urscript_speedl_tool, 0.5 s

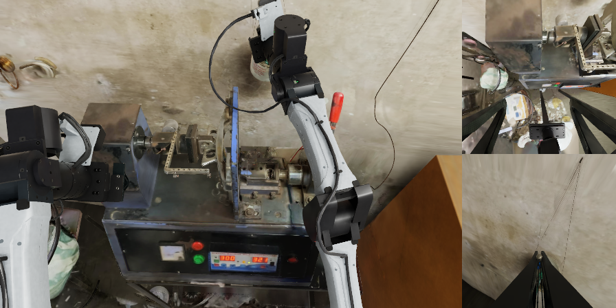R 63 493 675, -21 10 97, 95 -22 23, 6. L -272 552 290, 3 89 45, 100 -1 -6, 98. Camera 861, -2 85 53, 100 3 0

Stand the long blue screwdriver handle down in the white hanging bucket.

speedl(in_tool([0.001, 0.000, -0.001, 0.00, 0.00, 0.00]), a=5) # right
rq_move(255) # right
speedl(in_tool([0.000, 0.000, 0.000, 0.00, 0.00, 0.00]), a=5) # left
rq_move(0) # left
